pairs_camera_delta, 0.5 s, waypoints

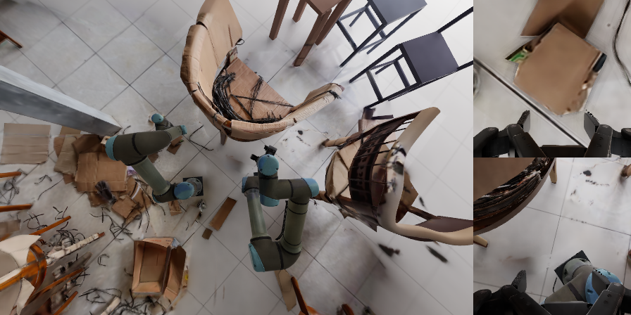R 153 26 781, 13 -1 99, 88 46 -11, 88. L -597 -258 1281, -4 9 99, -100 -7 -4, 73. Camera 1323, 4 -9 -99

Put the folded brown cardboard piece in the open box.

R: position x=+0 y=+0 z=+0 rotation rx=+0.0 ry=+0.0 rz=+0.0 | L: position x=-20 y=-6 z=+0 rotation rx=+0.5 ry=-1.4 rz=-14.7 grip=-1
